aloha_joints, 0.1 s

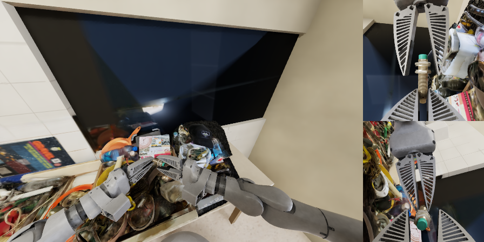R joints -52 -67 -44 -142 -35 2 -2, 358 118 316, 43 90 -7, 26 -5 96, 47. L joints 109 23 -32 -136 50 -41 -1, 373 167 311, 79 -60 -9, -12 0 -99, 13. Base. Camera 51 24 711, 86 0 -50, 0 -100 0
[1.908, 0.395, -0.563, -2.370, 0.881, -0.714, -0.022, 0.11, -0.913, -1.173, -0.765, -2.473, -0.619, 0.029, -0.034, 0.39, 0.000, 0.000, 0.000]

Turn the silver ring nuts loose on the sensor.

[1.908, 0.395, -0.563, -2.370, 0.881, -0.714, -0.022, 0.00, -0.941, -1.160, -0.738, -2.471, -0.227, 0.037, -0.005, 0.40, 0.000, 0.000, 0.001]
